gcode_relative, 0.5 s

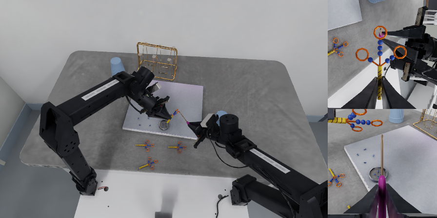R 243 -99 149, 52 74 -43, 81 -59 -2, 8. L 234 -2 212, -21 -74 -63, -18 -61 77, 4. Camera -166 2 853, 57 2 -82, 6 -100 2

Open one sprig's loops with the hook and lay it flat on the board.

T1 G91 G1 X51.8 Y-84.6 Z0.5 A-19.3 B14.7 C-16.1 S0.0
T2 G91 G1 X1.7 Y-0.5 Z-1.8 A0.7 B-0.5 C0.2 S0.0
